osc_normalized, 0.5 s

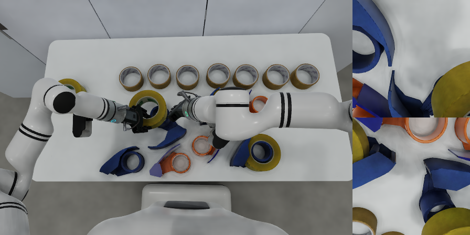R 355 50 174, 26 36 -90, -71 70 7, 0. L 324 146 125, 3 -43 -90, 100 9 -1, 28. Camera 159 17 849, 24 4 -97, 1 -100 -4

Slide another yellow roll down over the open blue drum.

[-0.006, -0.014, 0.019, -0.036, -0.051, 0.052, 1.00, -0.033, -0.104, -0.005, 0.006, -0.002, -0.078, 1.00]
